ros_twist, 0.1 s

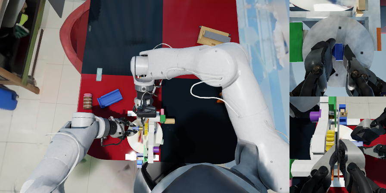R 312 -68 191, -65 57 -50, 65 76 2, 2. L 324 -20 145, -44 -55 -71, 77 -63 1, 11. Camera 253 -33 994, 17 -14 -97, -64 -77 0

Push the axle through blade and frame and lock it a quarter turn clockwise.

right_twist: {linear: {x: 0.000, y: 0.000, z: 0.000}, angular: {x: 0.00, y: 0.00, z: 0.00}}
right_gripper: {position: 0.000}
left_twist: {linear: {x: 0.000, y: 0.003, z: -0.001}, angular: {x: 0.00, y: 0.00, z: 0.00}}
left_gripper: {position: 0.000}
